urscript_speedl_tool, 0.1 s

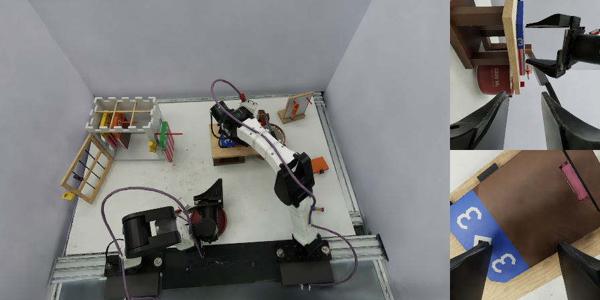R 43 832 531, 24 81 54, 88 6 -47, 71. L -31 851 334, -6 0 100, 0 -100 0, 34. Camera 995, -1 87 49, 100 1 0

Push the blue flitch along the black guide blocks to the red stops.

speedl(in_tool([-0.061, -0.027, -0.073, -0.17, -0.09, -0.12]), a=5) # right
rq_move(47) # right
speedl(in_tool([0.000, 0.000, 0.000, 0.00, 0.00, 0.00]), a=5) # left
rq_move(156) # left
